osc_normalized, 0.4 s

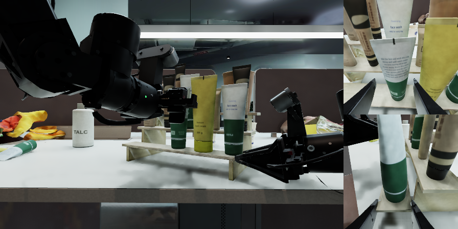R 317 -134 39, 54 83 -17, 84 -55 -1, 49. L 368 4 117, 86 -48 -19, -49 -87 -1, 51. Camera -38 -5 116, 100 2 0, 2 -100 0

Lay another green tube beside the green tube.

[0.000, 0.000, 0.000, 0.000, 0.000, 0.000, 0.05, 0.078, -0.050, -0.026, -0.002, -0.003, 0.003, -0.15]
